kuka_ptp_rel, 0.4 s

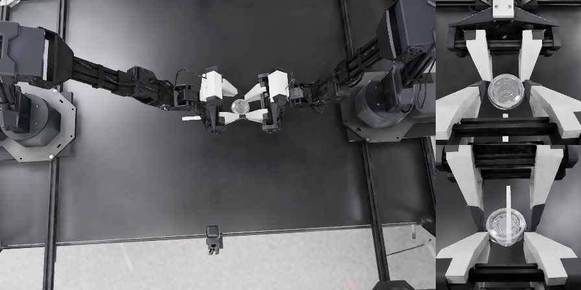R joints -1 11 65 0 -53 0, 3 -91 53, 1 92 -40, 100 -1 -1, 32. L joints 0 24 27 1 -23 0, 4 -82 74, 0 -89 -45, -100 0 -1, 51. Camera -313 -14 971, 24 -1 -97, -6 -100 -1

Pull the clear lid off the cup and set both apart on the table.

R: GRIP(30.7)
L: PTP_REL {A1 -0.01, A2 0.13, A3 -0.09, A4 -0.89, A5 -0.01, A6 0.69}
L: GRIP(43.4)
